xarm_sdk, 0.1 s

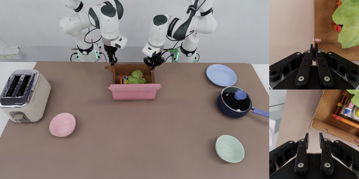R 308 -163 146, -5 -6 -100, 92 40 -7, 28. L 303 96 91, 0 0 -100, 2 -100 0, 6. Camera 1052 -32 900, -58 1 -81, 0 100 2
right.set_servo_cartesian([308.3, -163.2, 145.6, -175.9, 1.9, 113.5])
right.set_gripper_position(269)
left.set_servo_cartesian([303.4, 95.9, 91.0, -179.9, 0.1, 1.4])
left.set_gripper_position(61)

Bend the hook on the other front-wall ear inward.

right.set_servo_cartesian([307.3, -195.1, 141.5, -176.4, 1.0, 120.6])
right.set_gripper_position(270)
left.set_servo_cartesian([303.4, 95.9, 91.0, -179.8, 0.0, 1.3])
left.set_gripper_position(0)
